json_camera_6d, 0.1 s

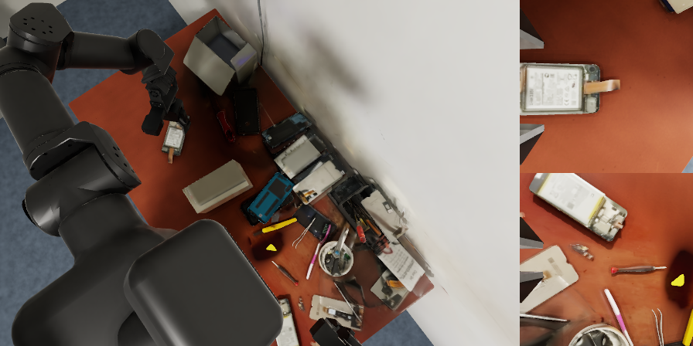R 184 426 862, -20 -4 98, 70 -71 11, 23. L -285 -147 1033, -8 49 87, -98 -21 3, 74. Camera 1048, 0 -16 -99
{"right": {"position": [0.184, 0.426, 0.862], "rotation": [-0.686, -0.708, -0.167, 0.700, -0.705, 0.110], "gripper": 0.023}, "left": {"position": [-0.285, -0.147, 1.033], "rotation": [-0.195, 0.846, -0.496, -0.978, -0.206, 0.032], "gripper": 0.074}}

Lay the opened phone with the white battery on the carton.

{"right": {"position": [0.184, 0.426, 0.862], "rotation": [-0.686, -0.708, -0.167, 0.701, -0.705, 0.111], "gripper": 0.024}, "left": {"position": [-0.288, -0.145, 1.036], "rotation": [-0.191, 0.845, -0.500, -0.978, -0.204, 0.028], "gripper": 0.074}}
